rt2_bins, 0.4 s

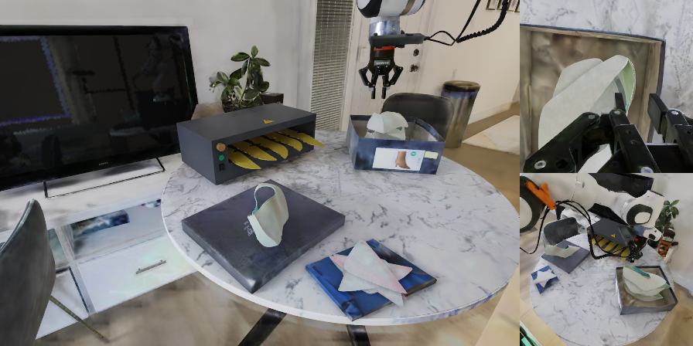R 633 -291 248, -14 8 -99, 71 70 -5, 29. Camera 144 627 445, 69 -56 -45, -64 -77 -2

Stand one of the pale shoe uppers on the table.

0 133 122 123 128 130 125 170
